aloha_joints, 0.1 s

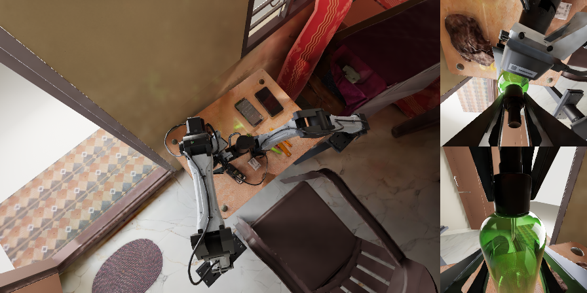R joints 59 153 99 56 -17 1, 313 207 96, 25 97 3, 97 -25 -1, 65. L joints -32 112 108 -86 1 52, 312 201 177, -1 -2 -100, -99 -10 1, 31. Camera 161 262 958, 19 -18 -96, -67 -74 0
[-0.558, 1.957, 1.888, -1.497, 0.021, 0.908, 0.32, 1.026, 2.670, 1.721, 0.975, -0.291, 0.014, 0.66]

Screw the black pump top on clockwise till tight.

[-0.560, 1.968, 1.881, -1.497, -0.001, 1.453, 0.00, 1.026, 2.669, 1.716, 0.978, -0.300, 0.016, 0.25]
